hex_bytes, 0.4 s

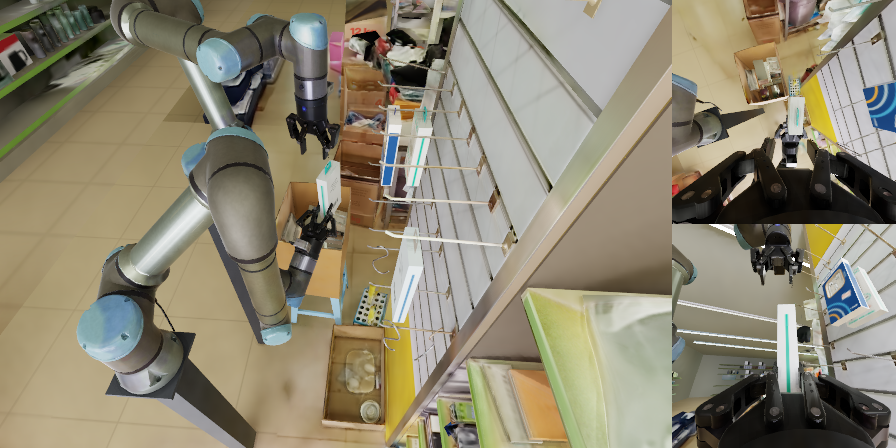R -31 747 742, 35 -48 81, 92 0 -40, 30. L -57 544 740, 0 100 0, 92 0 -40, 60. Camera 2009, 0 75 66, 100 0 0

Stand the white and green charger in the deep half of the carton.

972722714800800800FFF80080080080080080050B
